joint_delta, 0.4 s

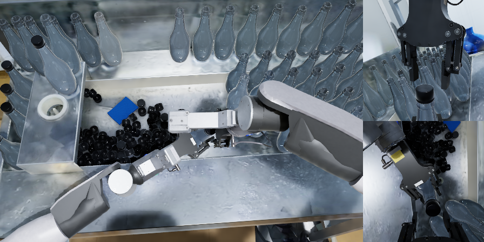R joints 139 42 -118 -107 58 54 52, 422 -104 274, 32 18 -93, 95 -10 30, 44. L joints -43 41 65 -111 -34 8 -3, 454 -87 190, 51 -86 -10, -82 -45 -35, 36. Camera 101 0 983, 44 -3 -90, -7 -100 0

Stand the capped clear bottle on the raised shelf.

R498461413626310151669501 L512648396408337521487464
